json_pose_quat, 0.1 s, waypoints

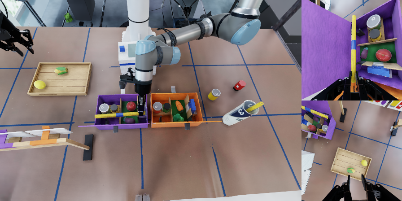R 349 -508 296, 1 0 -100, 32 -95 1, 40. L 607 -6 150, 57 -9 -81, -81 9 -58, 17. Camera 850 -8 793, -43 7 -90, 7 100 5
{"right": {"position": [0.349, -0.508, 0.296], "rotation": [0.003, 0.987, 0.163, 0.002], "gripper": 0.040}, "left": {"position": [0.607, -0.006, 0.150], "rotation": [0.193, -0.633, 0.712, -0.235], "gripper": 0.017}}

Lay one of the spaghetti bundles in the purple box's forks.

{"right": {"rotation": [0.001, 0.986, 0.169, -0.002]}, "left": {"position": [0.614, -0.004, 0.118], "rotation": [0.203, -0.628, 0.717, -0.224], "gripper": 0.000}}
